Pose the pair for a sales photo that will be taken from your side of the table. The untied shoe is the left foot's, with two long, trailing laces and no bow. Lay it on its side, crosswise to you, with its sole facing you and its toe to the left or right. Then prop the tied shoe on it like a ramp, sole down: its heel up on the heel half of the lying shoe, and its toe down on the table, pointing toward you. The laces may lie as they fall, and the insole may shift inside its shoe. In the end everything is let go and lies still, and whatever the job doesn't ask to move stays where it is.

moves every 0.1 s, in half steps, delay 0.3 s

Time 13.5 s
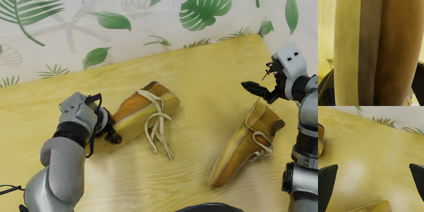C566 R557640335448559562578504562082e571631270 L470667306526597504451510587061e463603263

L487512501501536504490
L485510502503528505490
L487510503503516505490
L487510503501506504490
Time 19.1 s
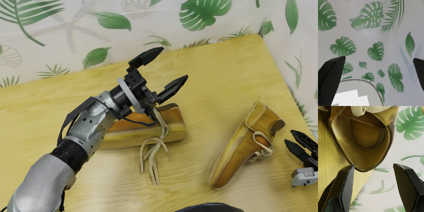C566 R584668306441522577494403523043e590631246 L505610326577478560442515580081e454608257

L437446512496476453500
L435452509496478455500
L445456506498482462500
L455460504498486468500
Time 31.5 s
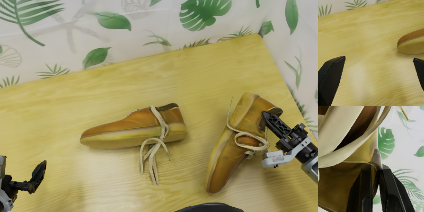C566 R559647315438509578480402496006e585639234 L430640280509559580599499490081e440626208

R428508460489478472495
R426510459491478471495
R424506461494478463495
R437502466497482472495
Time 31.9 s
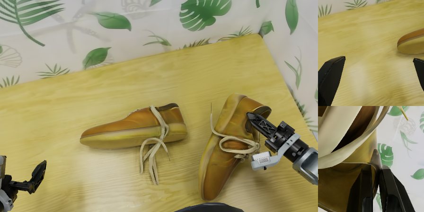C566 R548645311434523571463407496006e585640233 L430640280509559580599499490081e440626208

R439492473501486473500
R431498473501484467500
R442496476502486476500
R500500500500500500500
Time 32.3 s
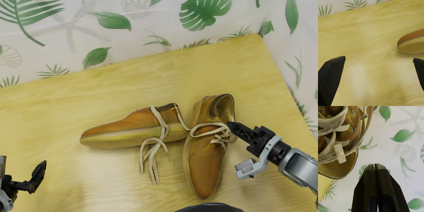C566 R538646306434538564446416494000e585640235 L430640280509559580599499490081e440626208

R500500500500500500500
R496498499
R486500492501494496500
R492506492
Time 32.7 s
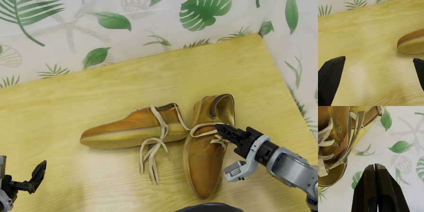C566 R533644306435542563441420492000e584640238 L430640280509559580599499490081e440626208

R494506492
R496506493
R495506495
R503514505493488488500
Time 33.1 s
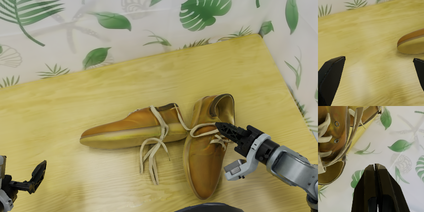C566 R532643305434542563440421490000e585639240 L430640280509559580599499490081e440626208

R514522516485482477500
R522528525479478471500
R525532523476476473500
R525532523479476471540
R525534523479476471540
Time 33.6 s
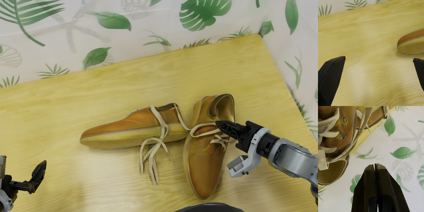C566 R533646308435553554432428487000e587634246 L430640280509559580599499490081e440626208

R527534524481476470532
R531534523482476468513
R535538522483478464500
R535538522485478463500
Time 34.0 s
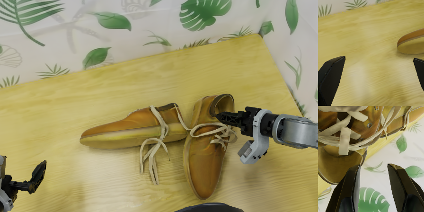C566 R536650313438569538422440482039e587624259 L430640280509559580599499490081e440626208

R537540523486478461500
R540540521486478461500
R542538520488480461500e462450541
R541534517491484464500e469452531
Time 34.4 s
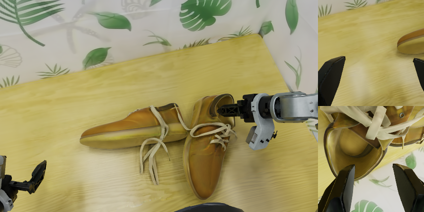C566 R540654318449582524415455472042e581616270 L430640280509559580599499490081e440626208

R535530516495488472500
R526522511496494482500
R520514512498496485500
R514506516502494486500
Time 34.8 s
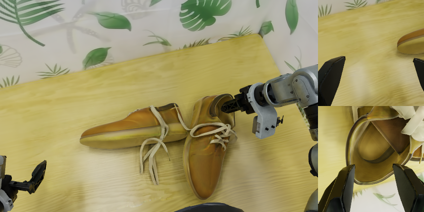C566 R544659321463592514412470463042e574610277 L430640280509559580599499490081e440626208

R514504518502492484500
R516506517502492484500
R516508517500492484500
R515506514501494488500
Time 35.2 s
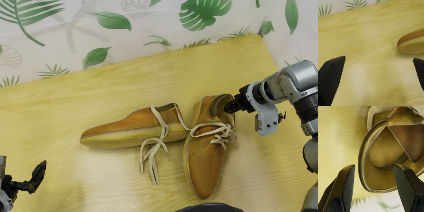C566 R547661322470595511412477459042e571607279 L430640280509559580599499490081e440626208

R514502510502498492500
R509498506
R502494507
R504494507
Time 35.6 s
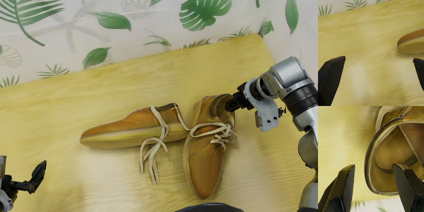C566 R548663323475596509412482455042e568605280 L430640280509559580599499490081e440626208

R502492507
R502494507
R501494504
R501496502
R501498502
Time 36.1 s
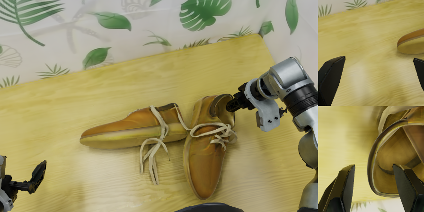C566 R548663324476596510412483455042e568605280 L430640280509559580599499490081e440626208

hold
hold
hold
hold
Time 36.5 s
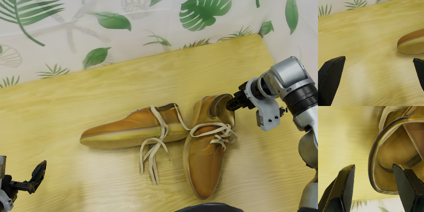C566 R549662324476596511412483455042e568605280 L430640280509559580599499490081e440626208

R495520503499502498500
R490538506
R492546506499504496500
R496546507500504494500
R496538505499504496500
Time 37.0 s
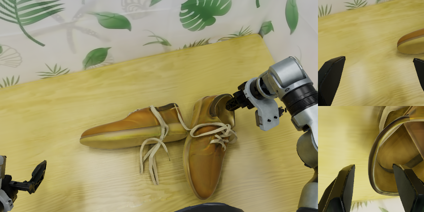C566 R547665325476596510412483456042e566606281 L430640280509559580599499490081e440626208

R501532504
R506522502
R502514501e484496504
R502508499499500498460e489494503
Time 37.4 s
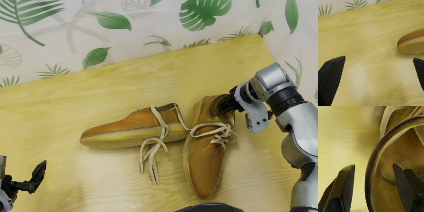C566 R546671326478597510411484457042e562609282 L430640280509559580599499490081e440626208

R501506498498500499460
R503506497499502498472
R504506499499500496488
R504506499499500496488
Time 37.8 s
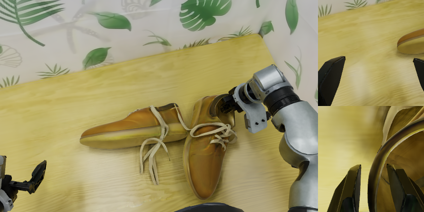C566 R545673326477597510411484457012e560609282 L430640280509559580599499490081e440626208

R504506499499500498489
R504482499
R504456499
R501462496499500498490
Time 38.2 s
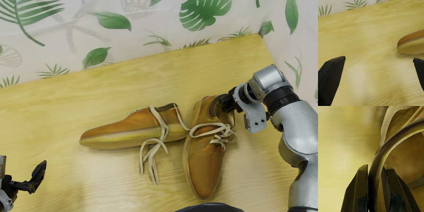C566 R545673326478597510411483458012e560608283 L430640280509559580599499490081e440626208

R497480495498500501491
R491492495499500504491
R490492499500500506491
R490492499500500506491
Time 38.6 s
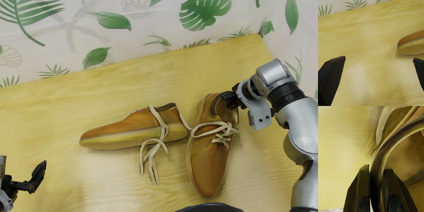C566 R547668326482598510410488458009e561606282 L430640280509559580599499490081e440626208

R492494500498500506491
R492494500
R498496501
hold
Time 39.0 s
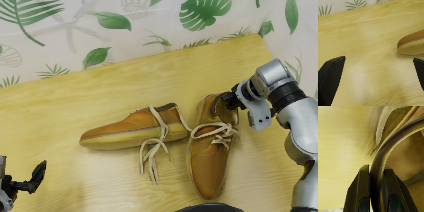C566 R547668326481598510411487457009e561606282 L430640280509559580599499490081e440626208

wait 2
R482464489507496496491
R463428477513490491491
R432414459520482489491
R408424448522476487491
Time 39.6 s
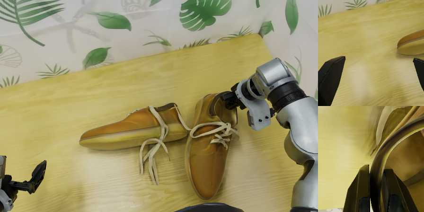C566 R547666326483598512410489458009e563604282 L430640280509559580599499490081e440626208

R411438447524476490491
R415450448523478492491
R438466462518484495491e501482496
R438476462520486495491e494484500
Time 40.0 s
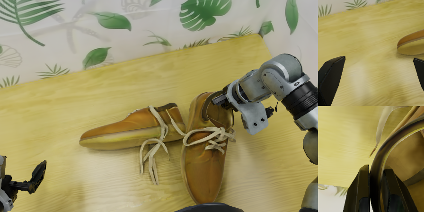C566 R537653320492597524415506448009e568600280 L430640280509559580599499490081e440626208

R439486458523486492491
R449492465516490494491
R445494464516488496491
R452494472520490495491
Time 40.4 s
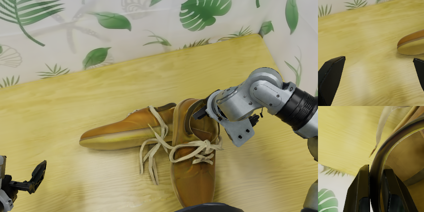C566 R526648313495593537422519441009e567598280 L430640280509559580599499490081e440626208

R449494467520488495491
R457502474516492496491
R468508481513494497491
R476510487511496499491
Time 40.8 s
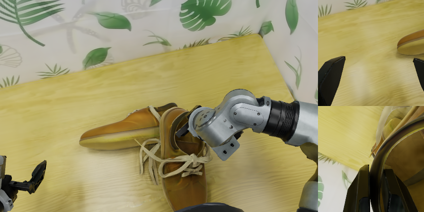C566 R517647307494589546429529436009e563598281 L430640280509559580599499490081e440626208

R482508491510498501491e485494502
R486508492508498500491e485490502
R488512491507496498491
R493514494
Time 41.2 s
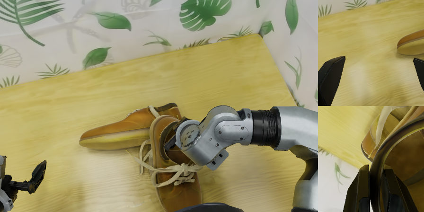C566 R512648305494585552431534436009e560599283 L430640280509559580599499490081e440626208

R498516493
R500520492
R500522492e494498500
R501522490e494494500
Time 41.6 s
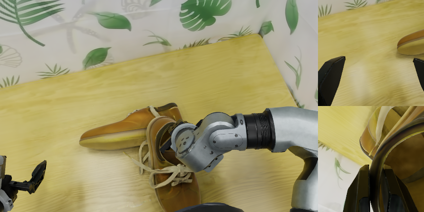C566 R510649305493583555431536437009e558597283 L430640280509559580599499490081e440626208

R503520490497498497527
R503520490495500496527
R500514492494500498519
R499506496
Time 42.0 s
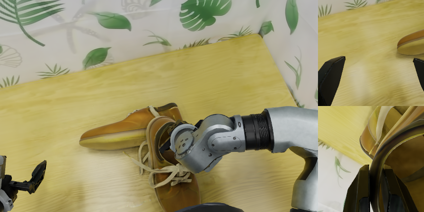C566 R510650305493583556432537437016e557596283 L430640280509559580599499490081e440626208

R501504496
hold
hold
hold
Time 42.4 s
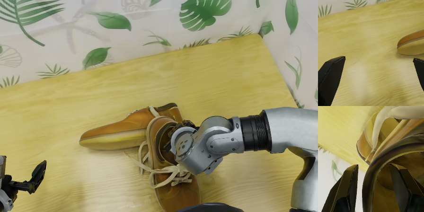C566 R511652304494584554433536436034e557597283 L430640280509559580599499490081e440626208

hold
hold
hold
R500474484
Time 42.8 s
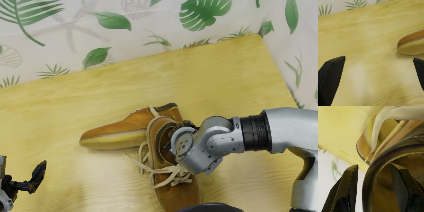C566 R511652304494584554432536436034e557596283 L430640280509559580599499490081e440626208

R503448468
R502432455
R502430449
R519442470495490496500e521440475
R536454495491482494500e538444469
R558480524487474486500
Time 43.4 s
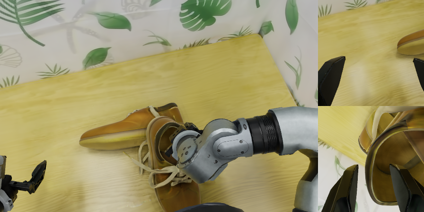C566 R511641297493583555433537436034e559590281 L430640280509559580599499490081e440626208

R562500538484468483500
R544502535491476487500
R545498541494474486500
R549496547494470486500
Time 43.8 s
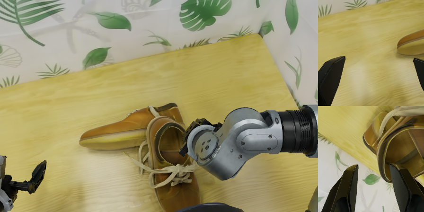C566 R519635299490587548444535425034e565584277 L430640280509559580599499490081e440626208

R546492546497480489500
R546486546501480488500
R540486542499478489500
R546486550503480488500
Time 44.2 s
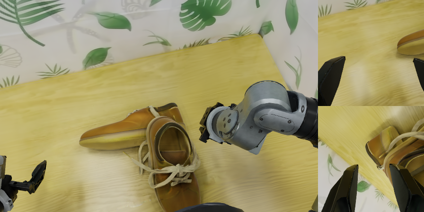C566 R527636305489591541459534415034e569587276 L430640280509559580599499490081e440626208

R530482541508488492500
R523492531504490493500
R518500524500488492500e503450474
R527504524498490491500
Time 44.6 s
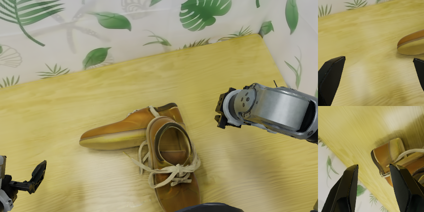C566 R533634311489592538471534411034e572587275 L430640280509559580599499490081e440626208

R529518516494492492500
R527520514494496492500
R523512515496496493500
R522508516498496493500
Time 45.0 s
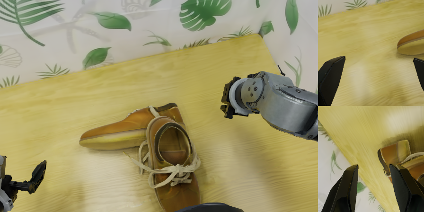C566 R535632314489592538479535409034e573580271 L430640280509559580599499490081e440626208

R522506516498494493500
R519506514497496495500
R514504510
R511504507
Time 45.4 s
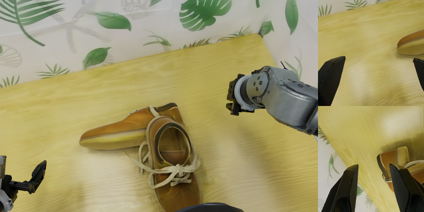C566 R538633316489593536483534407034e572577269 L430640280509559580599499490081e440626208

R506500508
R504498507
R504498507
R503498505
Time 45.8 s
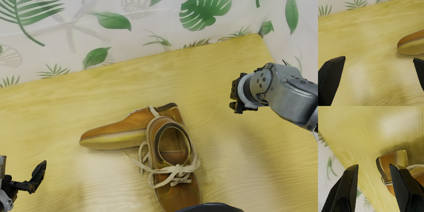C566 R539634316489593534484532407034e572576268 L430640280509559580599499490081e440626208

hold
hold
hold
hold
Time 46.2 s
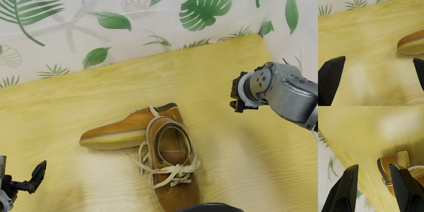C566 R539634317490593535484533407034e571576268 L430640280509559580599499490081e440626208

hold
hold
hold
hold
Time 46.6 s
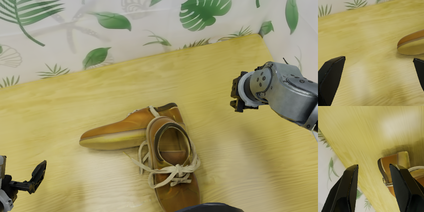C566 R539634317490593535484533407034e571576268 L430640280509559580599499490081e440626208

hold
hold
hold
hold
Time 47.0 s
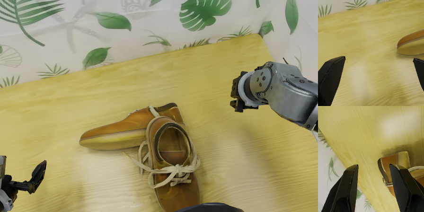C566 R539634317490593535484533407034e571576268 L430640280509559580599499490081e440626208

hold
hold
hold
hold
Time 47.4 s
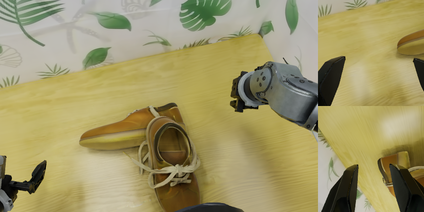C566 R539634317490593535484533407034e571576268 L430640280509559580599499490081e440626208

done
